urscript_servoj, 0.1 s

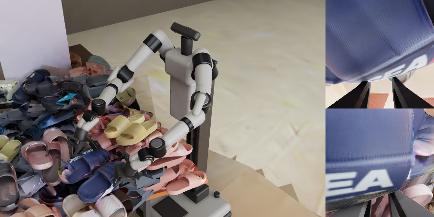R joints -54 -3 -37 -56 -53 16 -60, 733 19 274, 54 10 -84, 78 30 54, 20. L joints -59 37 -49 -51 -15 -25 -48, 668 260 240, 42 -32 -85, -82 28 -51, 28. Torso joints 689. Base. Camera 1252 1216 1382, -54 -62 -56, -75 66 0
servoj([-0.9379, -0.0491, -0.6532, -0.9760, -0.9334, 0.2837, -1.0470]) # right
rq_move(197) # right
servoj([-1.0213, 0.6515, -0.8587, -0.8924, -0.2593, -0.4341, -0.8319]) # left
rq_move(176) # left
set_torso([0.689])
set_base([0.000, 0.000, 0.0000])

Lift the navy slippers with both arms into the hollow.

servoj([-0.9269, -0.0732, -0.6570, -0.9793, -0.9333, 0.2698, -1.0277]) # right
rq_move(196) # right
servoj([-1.0186, 0.6242, -0.8451, -0.8941, -0.2639, -0.4524, -0.8206]) # left
rq_move(171) # left
set_base([0.000, 0.000, 0.0005])
